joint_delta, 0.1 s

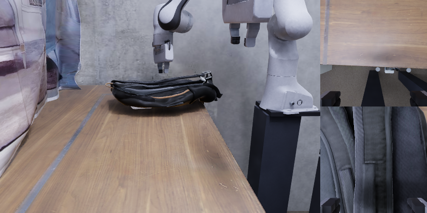R joints -5 12 -12 -136 20 142 -2, 476 -387 144, 0 18 -98, 23 -96 -17, 78. L joints 1 -38 0 -158 0 120 44, 330 252 310, -1 0 -100, 3 -100 0, 78. Camera 520 858 341, -2 -96 -28, -100 2 0

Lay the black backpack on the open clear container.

R502455485506461449527501
